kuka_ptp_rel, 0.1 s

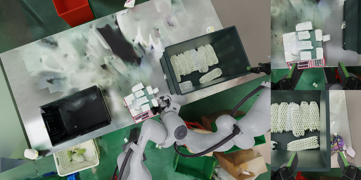R joints -64 24 -3 -72 27 107 -69, 384 -896 405, 47 -2 -88, -5 -100 0, 88. L joints -66 -16 13 -114 21 111 -55, 392 -113 458, 37 -2 -93, -3 -100 1, 87. Camera 493 22 1355, 6 -2 -100, -37 -93 -1

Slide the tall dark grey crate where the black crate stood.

L: PTP_REL {A1 -0.03, A2 0.02, A3 0.06, A4 -0.02, A5 0.00, A6 0.05, A7 0.01}
L: GRIP(87.6)
